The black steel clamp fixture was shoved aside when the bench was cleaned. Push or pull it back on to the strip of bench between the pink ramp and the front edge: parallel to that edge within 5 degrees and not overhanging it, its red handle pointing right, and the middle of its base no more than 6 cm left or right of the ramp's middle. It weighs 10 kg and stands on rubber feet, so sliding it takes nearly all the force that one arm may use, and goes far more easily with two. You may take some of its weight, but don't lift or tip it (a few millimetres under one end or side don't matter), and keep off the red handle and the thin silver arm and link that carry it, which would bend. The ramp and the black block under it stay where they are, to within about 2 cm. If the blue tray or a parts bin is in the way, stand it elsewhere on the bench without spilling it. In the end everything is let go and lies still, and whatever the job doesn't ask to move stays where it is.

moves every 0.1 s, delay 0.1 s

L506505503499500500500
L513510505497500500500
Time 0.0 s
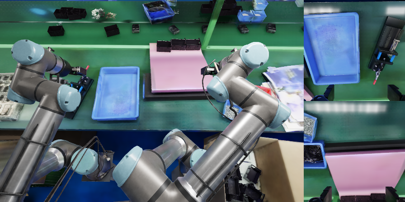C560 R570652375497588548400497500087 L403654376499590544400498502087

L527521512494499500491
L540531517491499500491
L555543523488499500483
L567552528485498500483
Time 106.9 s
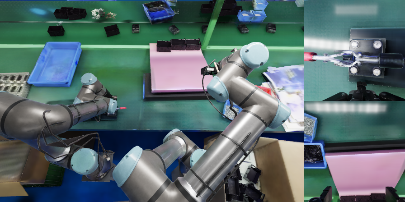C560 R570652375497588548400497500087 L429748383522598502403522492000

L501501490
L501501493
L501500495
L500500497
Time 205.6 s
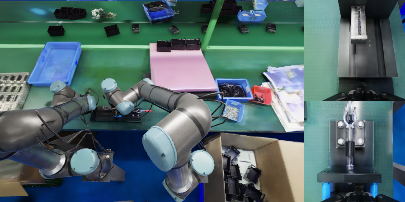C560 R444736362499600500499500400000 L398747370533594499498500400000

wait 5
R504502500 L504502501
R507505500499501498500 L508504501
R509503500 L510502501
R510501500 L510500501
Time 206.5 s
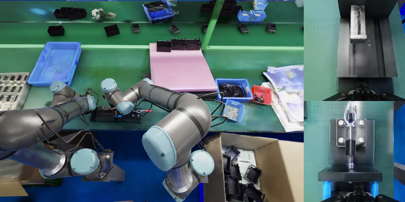C560 R443736362499600500498500400000 L398748370534594499498499400000

R509501499 L508498501
R507500499 L505498501
R505499499 L503498501
R504499499 L502499501
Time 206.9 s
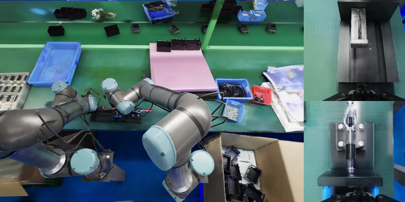C560 R445737362500600499498499400000 L400748370534594499498499400000

R503499500 L502499501
R503500500 L502499501
R503500500 L502499501
R503501500 L502499501
R503501500 L502499501
R503501500 L502499501
R503501500 L502499501
R503501500 L502499501
R503501500 L502499501
R503501500 L502499501
R522494501 L520492502
R541488503 L538486503
R540488503 L538486503
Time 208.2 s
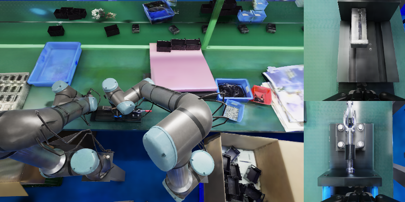C560 R446736362500600499498499400000 L400747370533594499498499400000

R536490502 L534488502
R500500500 L500500500500500500500
L500500500
R496502500 L496502500
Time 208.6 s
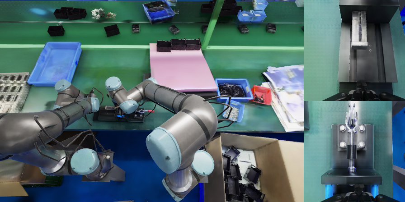C560 R450734363500600499498499400000 L404746370533594499498499400000

R492504500 L496501501
R492504500 L496501501
R492503500 L497501501
R495502500 L498500501
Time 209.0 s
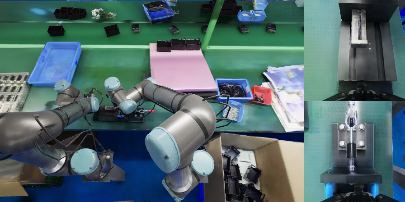C560 R449735363501600499498499400000 L403746370533594498498499400000

R496501500
R498500501
hold
hold
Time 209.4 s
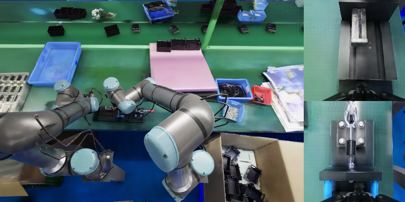C560 R448735363501600499498499400000 L403746370533594499498499400000

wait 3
R505504499 L503504498
R508508498 L505507497501501498500
R510507498 L506506496
R510504498 L507503496
R508501499 L506501497
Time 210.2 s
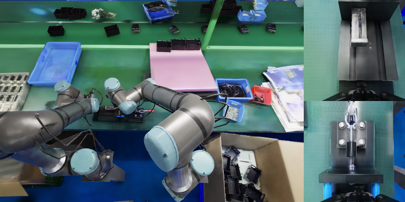C560 R449737363501600499498499400000 L404747370533594499498500400000

R505500499 L504500498
R503499499 L503500499
R503500499 L503500499
R503500499 L503500499
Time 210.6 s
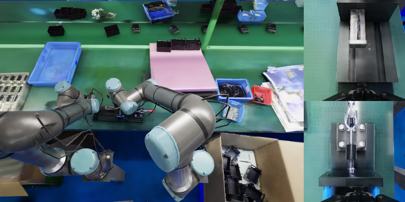C560 R450737363500600500498500400000 L404747370534594500498500400000

R503500499 L503500499
R503500499 L503500499
R503501499 L503500499
R503501499 L503500499
R503501499 L503500499
R503501499 L503500499
R503501499 L503500499
R503501499 L503500499
R522494501 L521492499
R541488502 L539485500
R541488502 L539485500
R500500500500500500500 L500500500500500500500
R500500500 L500500500
